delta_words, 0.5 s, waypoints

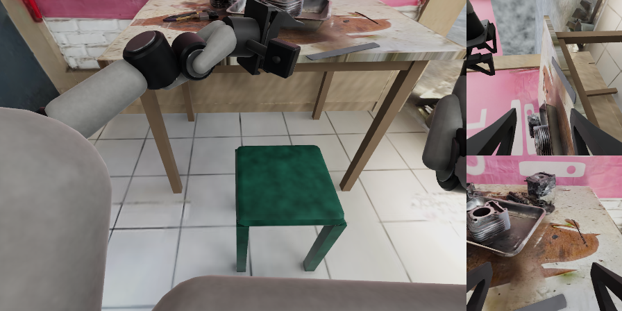R 348 60 606, -4 25 97, 100 -1 4, 89. L 105 157 441, 88 19 44, -17 98 -8, 48. Base. Camera 255, -1 72 69, 100 1 0

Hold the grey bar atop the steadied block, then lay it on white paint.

R right 0 tipright 1 close 1 L tipaway 1 open 1 B524497500
